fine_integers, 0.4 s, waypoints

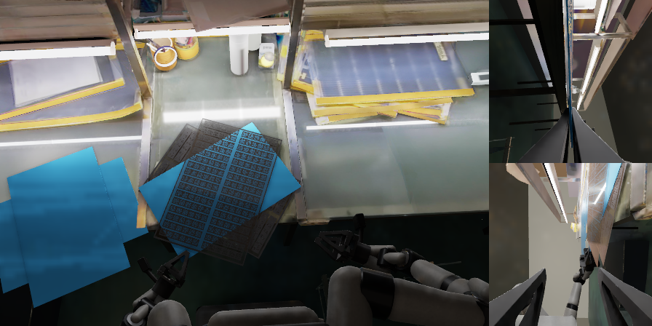R 278 -197 84, 41 91 3, 2 3 -100, 59. L 271 200 2, 82 -57 7, -7 3 100, 3. Camera -15 34 1224, 43 -2 -90, -5 -100 0
27762,-19718,8386,-15138,3192,-3390,5892,27078,19956,169,13811,7046,7796,296

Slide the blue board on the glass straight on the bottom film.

27797,-19799,8344,-15275,3231,-3354,6024,27266,19811,596,13761,7046,7862,0
